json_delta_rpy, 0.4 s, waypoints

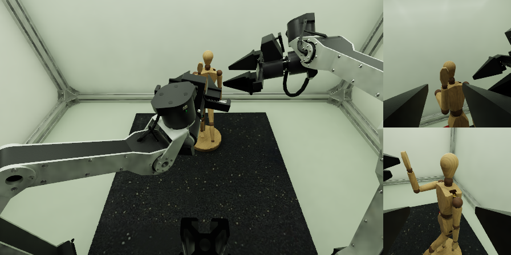R 442 -79 310, 25 90 -34, 96 -27 0, 88. L 375 11 344, 98 -15 8, -14 -98 -15, 46. Camera -44 9 591, 70 4 -71, 3 -100 -3

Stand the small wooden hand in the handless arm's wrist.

{"right": {"position": {"x": 0.1, "y": 0.0, "z": 0.1}, "rotation": {"roll": 0.1, "pitch": -0.1, "yaw": 0.0}, "grip": 0.99}, "left": {"position": {"x": -36.0, "y": 5.9, "z": -0.4}, "rotation": {"roll": -0.1, "pitch": -0.5, "yaw": -0.3}, "grip": 1.00}}
